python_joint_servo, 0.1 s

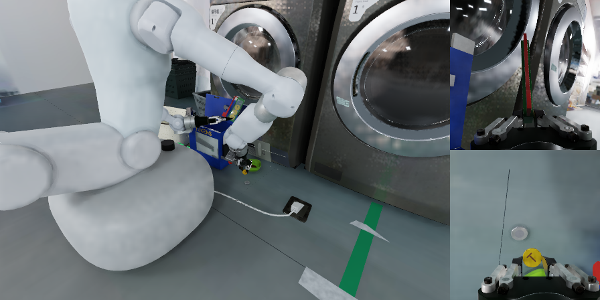R joints -17 36 -71 96 -86 0 -34, 391 -215 76, 45 14 -88, -11 99 10, 27. L joints 39 -56 39 -77 -57 -36 22, 457 -66 310, 54 -83 13, -83 -49 26, 13. Camera -395 -740 728, 67 56 -49, 64 -77 0
right.servo_j([-0.305, 0.632, -1.232, 1.673, -1.493, -0.002, -0.597])
right.gripper.move(0.027)
left.servo_j([0.685, -0.970, 0.680, -1.336, -0.991, -0.631, 0.377])
left.gripper.move(0.013)

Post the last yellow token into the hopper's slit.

right.servo_j([-0.297, 0.521, -1.231, 1.810, -1.542, -0.051, -0.586])
right.gripper.move(0.022)
left.gripper.move(0.000)
